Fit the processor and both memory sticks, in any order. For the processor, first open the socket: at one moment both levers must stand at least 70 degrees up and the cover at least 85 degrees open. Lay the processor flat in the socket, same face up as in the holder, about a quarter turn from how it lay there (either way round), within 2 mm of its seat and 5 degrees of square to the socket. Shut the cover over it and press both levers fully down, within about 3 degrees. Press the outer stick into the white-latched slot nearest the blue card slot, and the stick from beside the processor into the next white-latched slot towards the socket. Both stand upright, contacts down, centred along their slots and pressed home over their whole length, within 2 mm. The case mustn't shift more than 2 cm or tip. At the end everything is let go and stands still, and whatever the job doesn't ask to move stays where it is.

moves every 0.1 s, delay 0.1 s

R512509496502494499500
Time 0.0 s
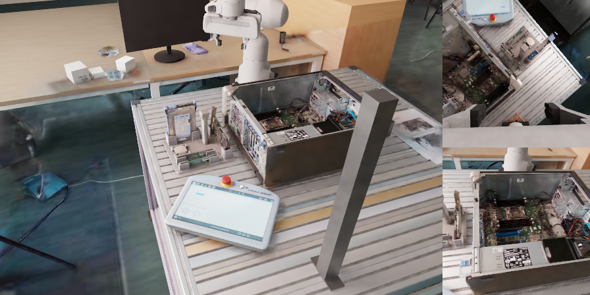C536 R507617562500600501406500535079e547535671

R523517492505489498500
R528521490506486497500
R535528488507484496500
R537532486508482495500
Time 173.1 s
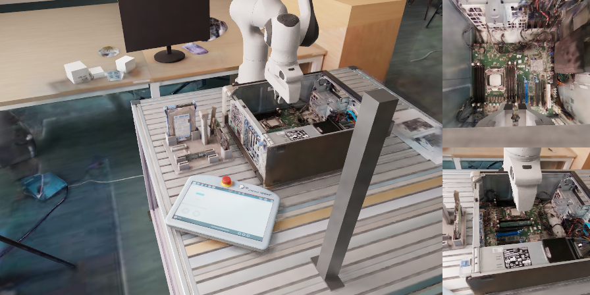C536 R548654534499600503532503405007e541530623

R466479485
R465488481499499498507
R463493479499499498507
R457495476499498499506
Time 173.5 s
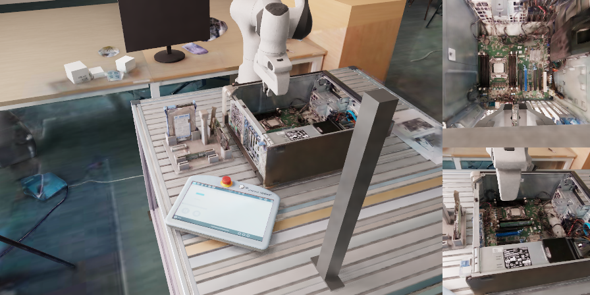C536 R537647531498600501533502406010e543529628

R463498478
R461501476500498499505
R459503474501498499505
R454504472501498499505
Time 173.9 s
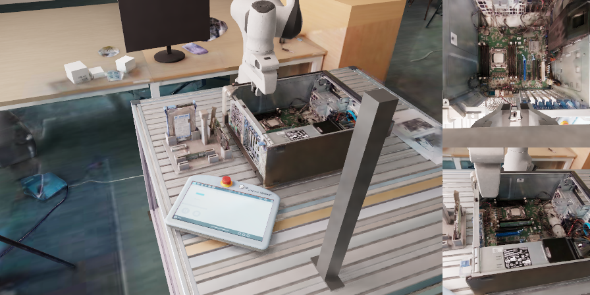C536 R527645528498600500533501406013e540529626

R460505474
R458506474501498499506
R457506473501498499506
R452506471
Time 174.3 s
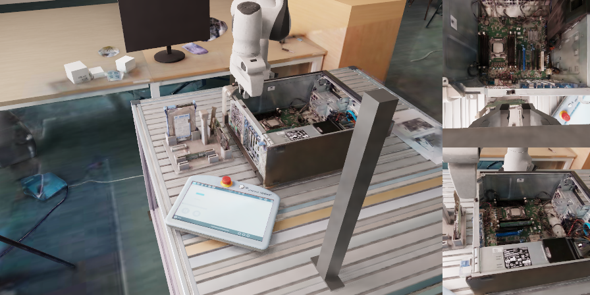C536 R516644523499600501534501406016e534530621

R459506474
R457507474500498499505
R455507474500498500505
R450507473
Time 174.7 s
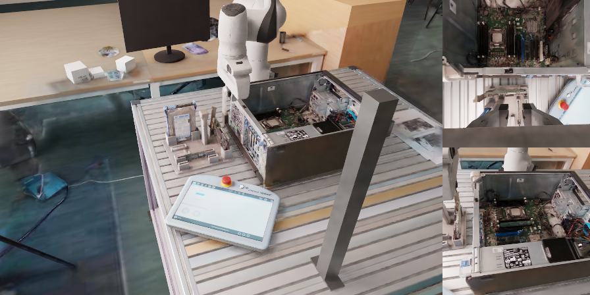C536 R505644518500600500534500406019e529532617

R457507476
R455508475501498500506
R453509474501498500506
R449509472
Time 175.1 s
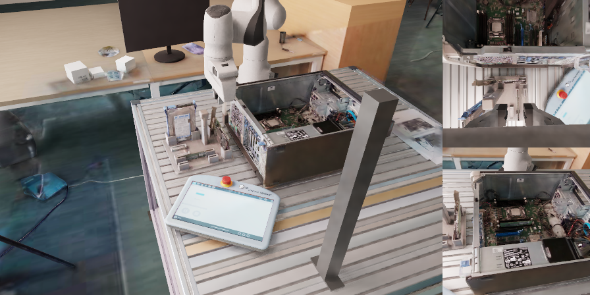C536 R495644514500600500535500406022e523534613

R455509476
R455516476500498500505
R454523476501498500505
R451528475
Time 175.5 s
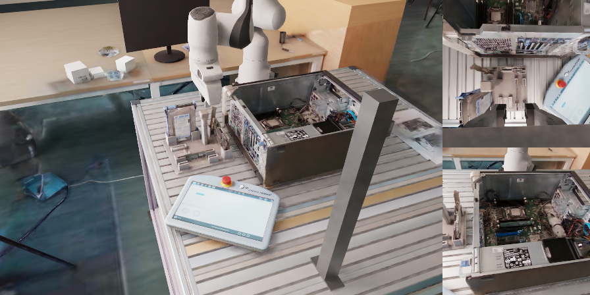C536 R484645509500600500535500406025e517537608

R459526478
R465535481
R471543483
R474549485
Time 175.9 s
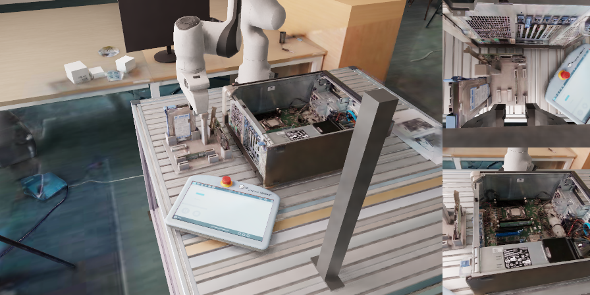C536 R475650505501600501535500406026e510542602

R477544485499498502500
R481543486498498502500
R485539487498498503500
R487535489498499503500
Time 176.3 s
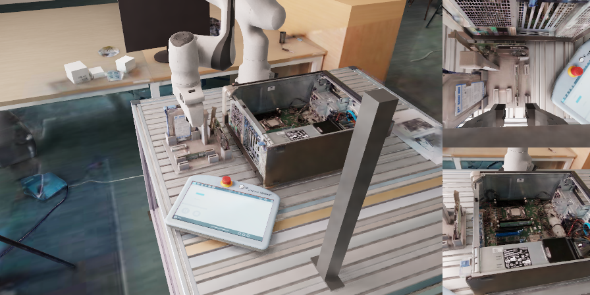C536 R472661504502600502536501407026e505547598

R488532490499499503500
R489528490499499503500
R490525490499499503500
R490523490498500503500
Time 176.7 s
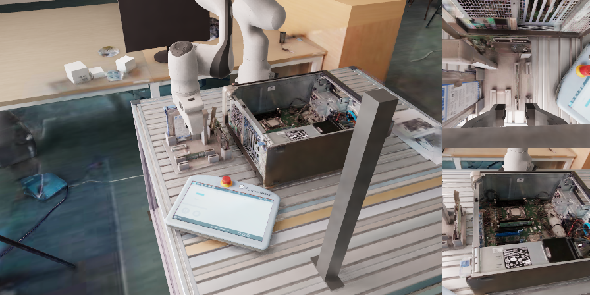C536 R471667504503600502537501407026e503550595

R490521490498500504500
R490521491498500504500
R490521491499500504500
R491519491499500504500
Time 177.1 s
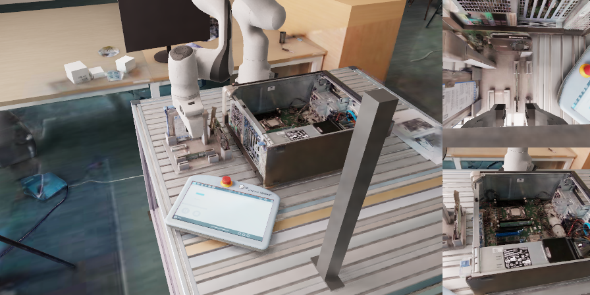C536 R471670504503600501537500407026e502551594

R490517491499500503500
R490514491499501503500
R490513491498501504500
R490512492498501504500
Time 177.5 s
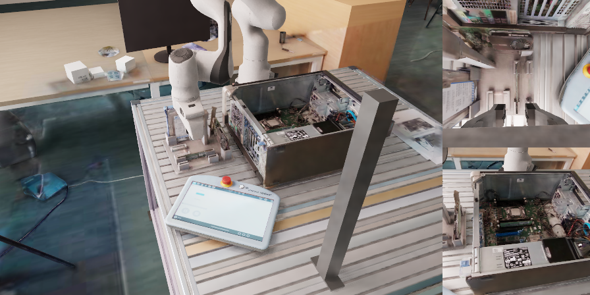C536 R471672504503600502538500407026e501552593

R490512492499501504500
R493511493
R495508494
R498504496
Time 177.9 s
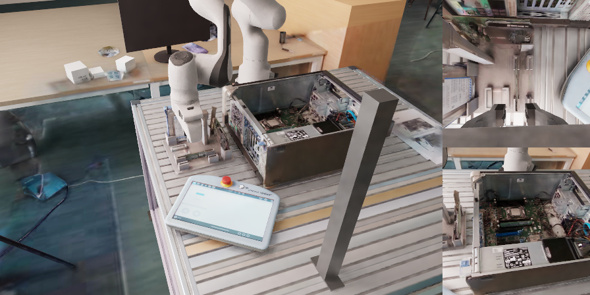C536 R469674502500600501537501407026e501554592

R499500498
R499498500
R500497501
R500498502
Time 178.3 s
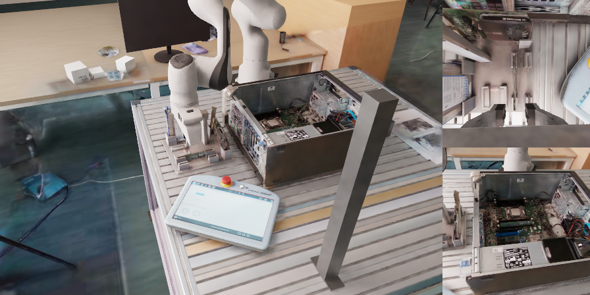C536 R469675501499600500537501407026e500555590

R501498503
R501498503
R501498503
R501498503
R501498503
R501498503
R507511505
R514523508
R513523507
R514528505
R513530503
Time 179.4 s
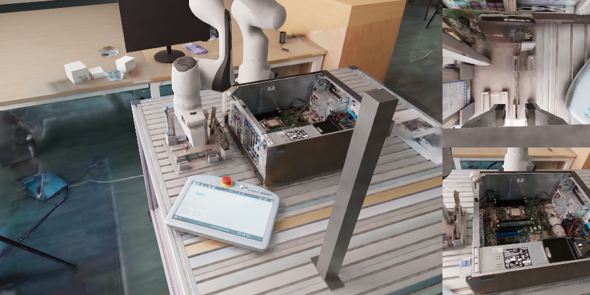C536 R472679503499600501537502407026e501556590

R510527501
R507526500
R504524498
R502519497
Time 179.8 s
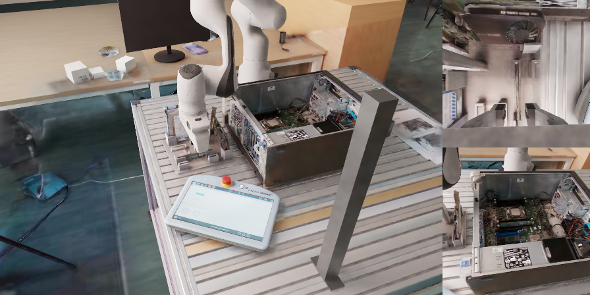C536 R475685505499600502537502407026e500558588

R501518497
R500517496
R499515496
R499515495
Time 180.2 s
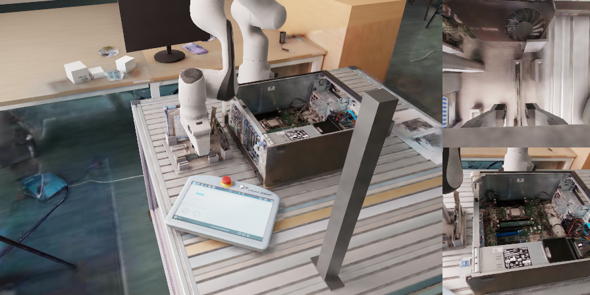C536 R475689505499600502537502407026e500559586

R499516495
R499514494
R499514494
R499513493
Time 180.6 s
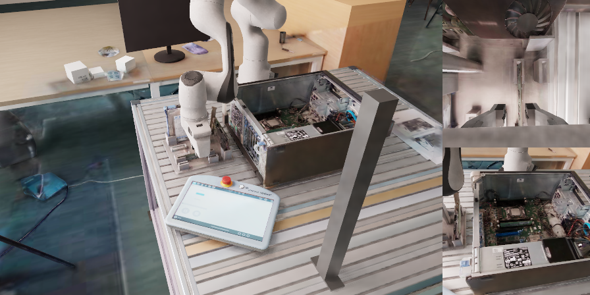C536 R475691506500600502537502407026e499561586

R498511493
R498510492
R498508492
R498507492
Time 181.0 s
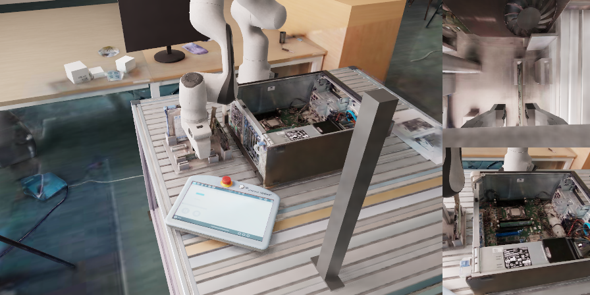C536 R475693506500600502537502407026e499561585

R498507493
R498507493
R498507494
R499506495
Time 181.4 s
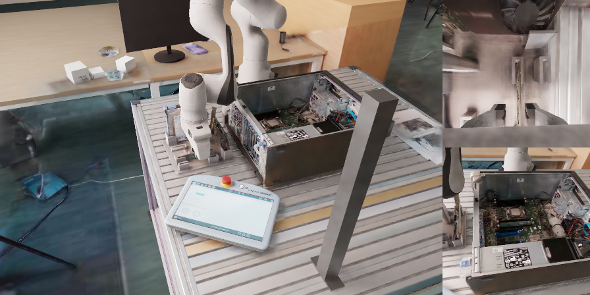C536 R475693505499600501537501407026e499562585

R499503497
hold
hold
R500498501
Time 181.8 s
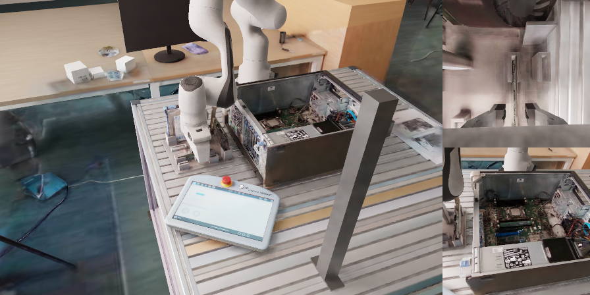C536 R475695504499600501537501407026e498564584

R501498501
R501498502
R501498502
R501498502
R501498502
R501498502
R501498502
R501498502500500500474
R501498502500500500474
R501498502500500500486
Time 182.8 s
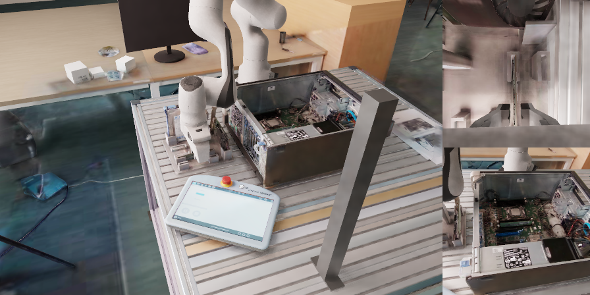C536 R475695504499600500537501407007e498564584

R501499502
R501500502
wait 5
R501498501
R501497500
R501495501
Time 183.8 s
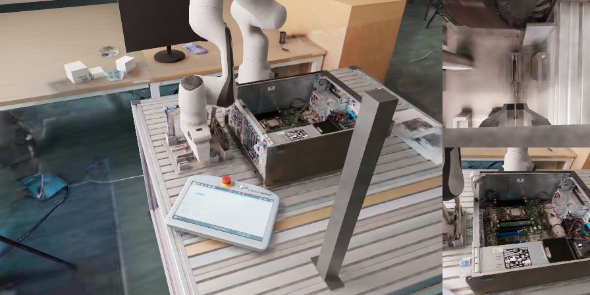C536 R475694504499600500537501407001e499563584

R501493501
R501490501
R501489501
R501487500
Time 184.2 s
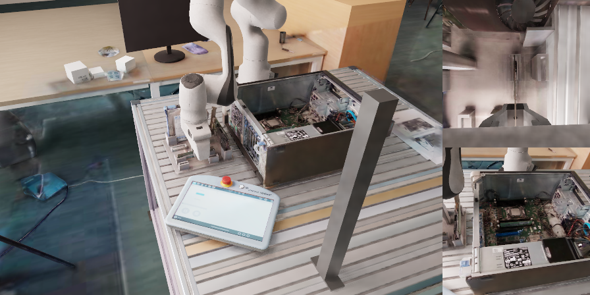C536 R475693504499600500537501407001e499562585

R501486500
R501484500
R501483500
R501481500
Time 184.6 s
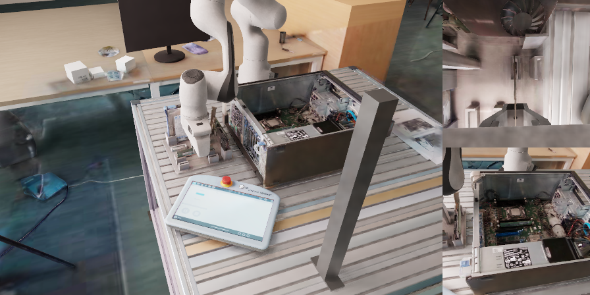C536 R475689504497600499537500407001e500559586

R501480500501501497499
R501475500501501497499
R501472500501501497499
R501478501502501497499
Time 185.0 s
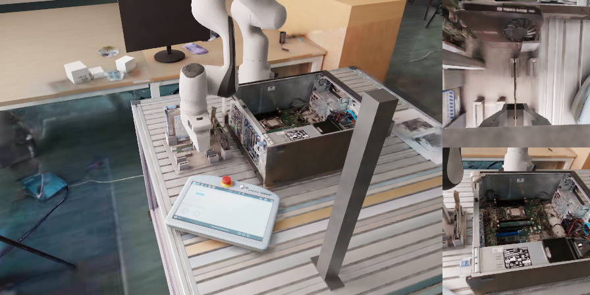C536 R475684504497600499537500407001e501557588

R502485501502500497499
R502493501501500496499
R502498501501500496499
R502500501501500496499
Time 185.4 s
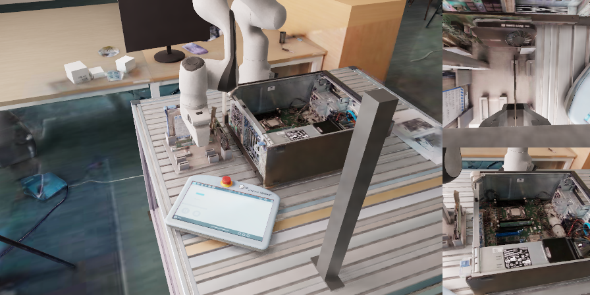C536 R475679504497600499536501407001e503554590

R501499500501500496499
R501499499501499497499
R500499498
R499499497
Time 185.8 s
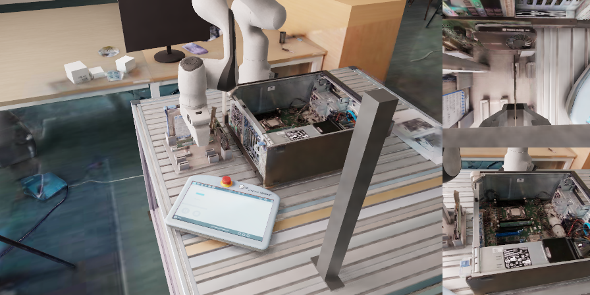C536 R475679505499600500536500407001e502554591

R498499497
R498500497
R499501498
R499501498
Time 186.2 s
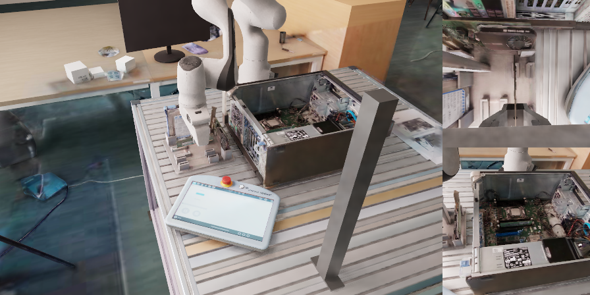C536 R475678504500600500537500407001e502554591

R500502499
R500502499
R500479499
R500456499
R504434502
R508420506
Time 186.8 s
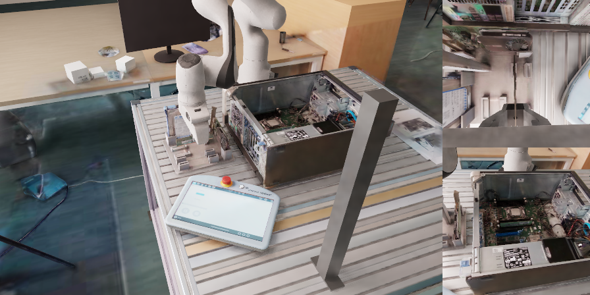C536 R475674503501600501537500407001e503552593

R522421515
R534427523
R543449531
R546466535
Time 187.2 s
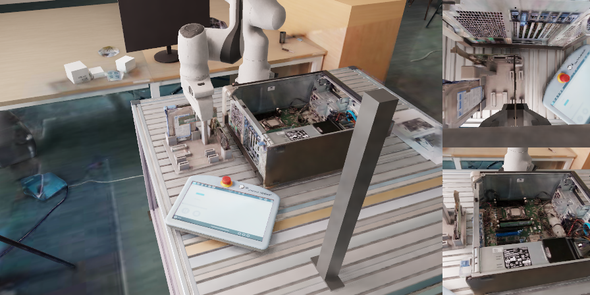C536 R480651503501600500537499407001e511542601

R546479537500502502499
R532489531500502502499
R532494530500503502499
R534496528500504503499
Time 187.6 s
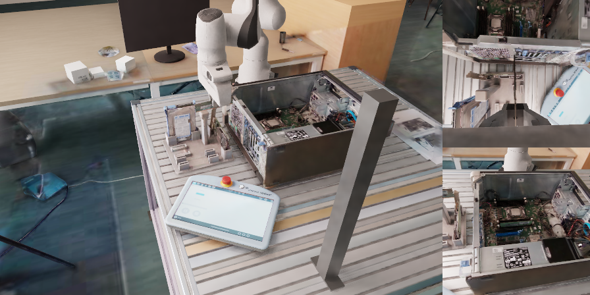C536 R493645510502600501538500408001e520536609

R541498528499504503499
R533498523499504503499
R535497523498504503499
R536497524497504503499
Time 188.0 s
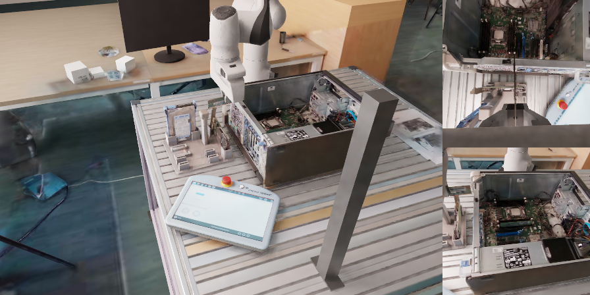C536 R503644516503600503539502408001e526533614

R540498526497505504499
R532498522497504504499
R533498523497504504499
R534498524497505504499
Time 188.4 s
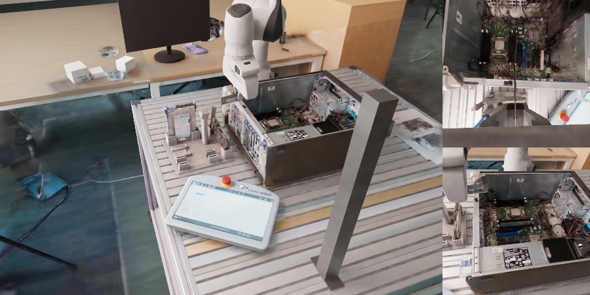C536 R514644521503600503538502408001e532531618

R539498526497505503499
R530499522496505503499
R532499523496504504499
R533500524496505504499
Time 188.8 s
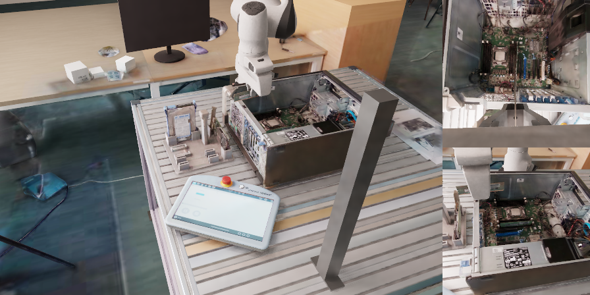C536 R525644526503600504538502407001e537530623

R538502525496505504499
R530501521496504504499
R529507521496504505499
R529512521496505505499
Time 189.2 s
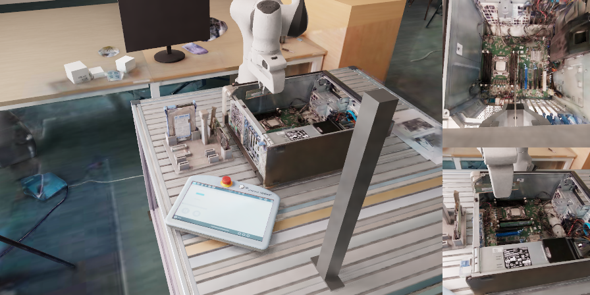C536 R536645531502600503537502407001e542529628

R533518522496505505499
R525515518496504504499
R520523516496504505499
R515530513495504505499
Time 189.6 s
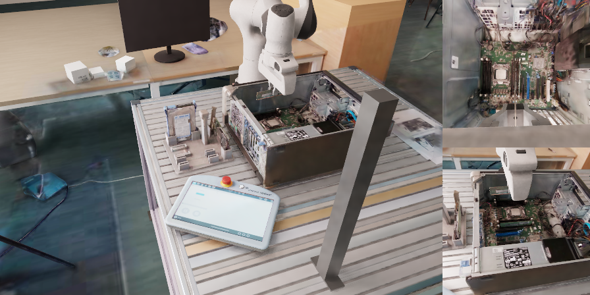C536 R545649536499600503537503407001e544529629

R515539513495504506499
R512533510496504505499
R508539506497503504499
R503543502497503504499
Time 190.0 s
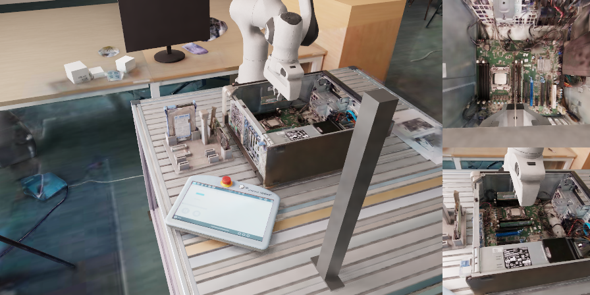C536 R549657540494600501535503407001e543530626

R501548500497503504499
R503543500497503501499
R505540499498504499499
R503534497498504499499
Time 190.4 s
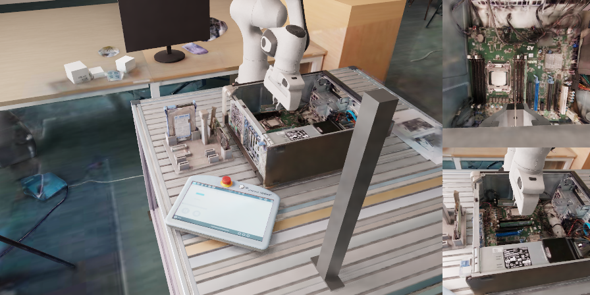C536 R549668541487599499536504407001e536532615

R503530495498503499499
R504527496498503499499
R506522497498502498499
R506519498498502498499
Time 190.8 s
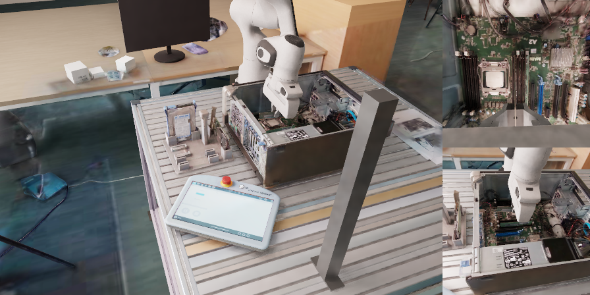C536 R548675540486599499535504406001e530535607

R506516498498502498499
R505515498497502498499
R505515499497502498499
R505515499498502498499
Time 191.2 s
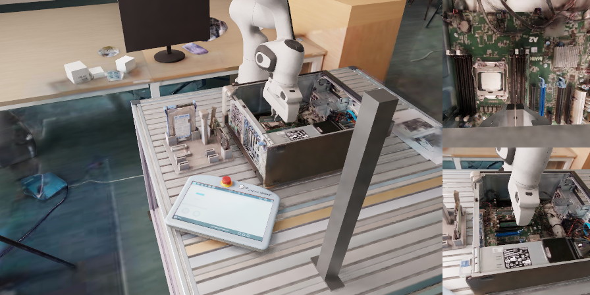C536 R548679540486599499535504406001e528537603

R505514500498502498499
R505511499498502499499
R505509499498502499499
R505506500498502499499
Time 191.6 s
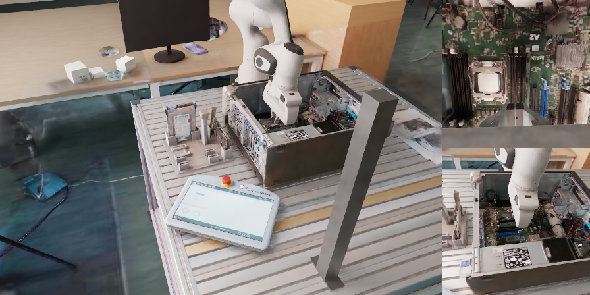C536 R549681540486599499534504406001e528539600

R505505500498502498499
R504505500498502499499
R504505500498502499499
R504504501
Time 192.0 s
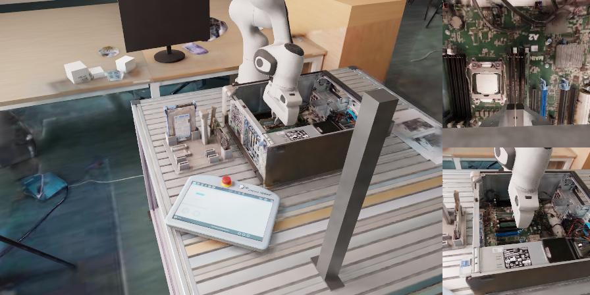C536 R549682540487599498534503406001e528539599

R503503501
hold
hold
hold
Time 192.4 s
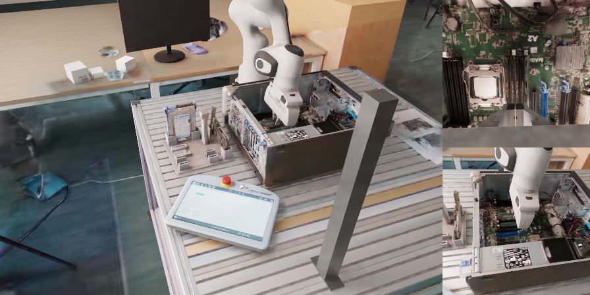C536 R550683540487599498533502406001e528540598

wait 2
R500503500
R499507500
R500509500
R500510500
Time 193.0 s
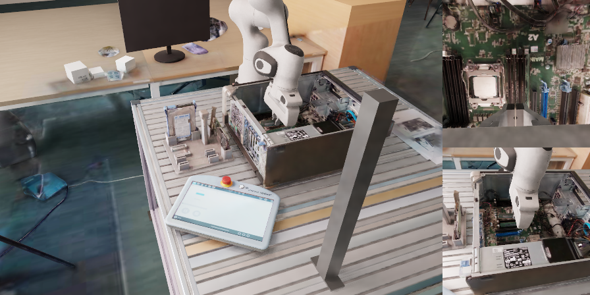C536 R550684540487599497533502406001e528540598

R501509500
R501508499
R501506499
R501504499
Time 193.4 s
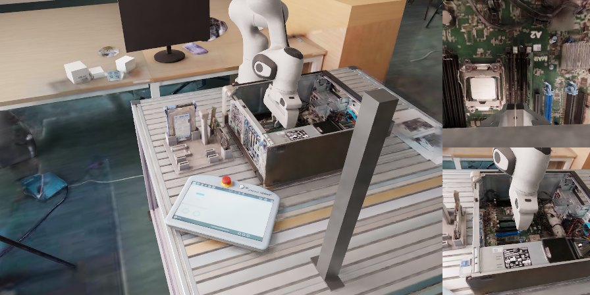C536 R550686540487599497533502406001e527541596

R500503499
R500502500
hold
hold
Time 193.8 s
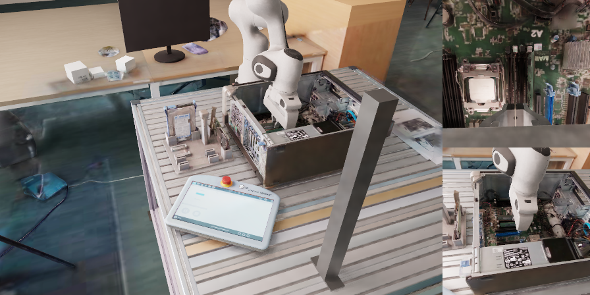C536 R549687540487599498533502406001e527542595

R502501500
R504501500
R506501500
R506501501500500499499
